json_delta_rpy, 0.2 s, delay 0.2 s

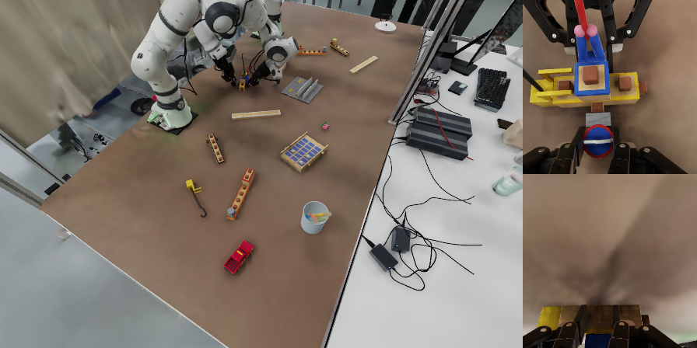R 172 -97 21, -66 -26 -71, 37 -93 0, 31. L 89 -129 27, 40 14 -90, 32 -95 0, 32. Camera 850 -1135 850, -29 50 -82, 87 49 -1

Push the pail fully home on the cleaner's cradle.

{"left": {"position": {"x": 1.7, "y": 0.7, "z": -0.2}, "rotation": {"roll": 0.0, "pitch": -0.1, "yaw": 0.1}, "grip": 0.00}}
